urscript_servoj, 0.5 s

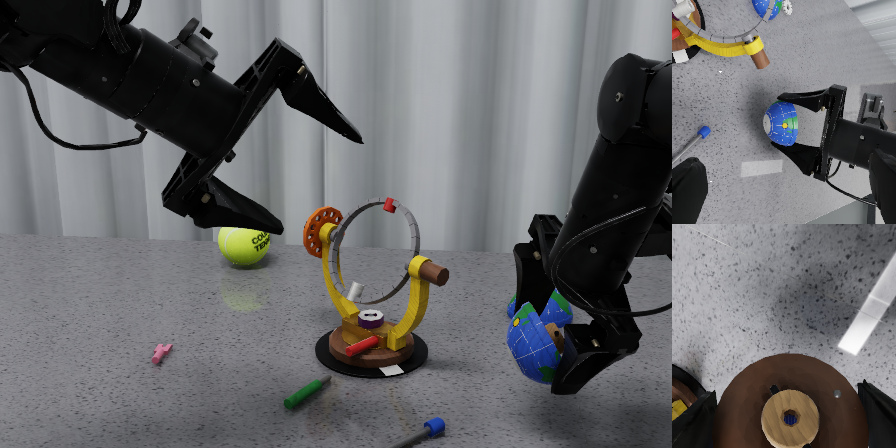R joints 17 85 -70 11 62 82, 316 -181 81, 25 24 -94, -88 -34 -32, 73. L joints -35 76 -74 -28 43 -40, 275 17 230, 43 -70 -57, 6 -61 79, 87. Camera -311 -83 391, 94 12 -32, 13 -99 0
servoj([0.2947, 1.4809, -1.2258, 0.1845, 1.0838, 1.4273]) # right
rq_move(68) # right
servoj([-0.6120, 1.3243, -1.2928, -0.4832, 0.7527, -0.7055]) # left
rq_move(34) # left

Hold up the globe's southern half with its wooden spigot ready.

servoj([0.3279, 1.4582, -1.1749, 0.5776, 1.0015, 1.5330]) # right
rq_move(171) # right
servoj([-0.6126, 1.3243, -1.2963, -0.4832, 0.7527, -0.7071]) # left
rq_move(31) # left
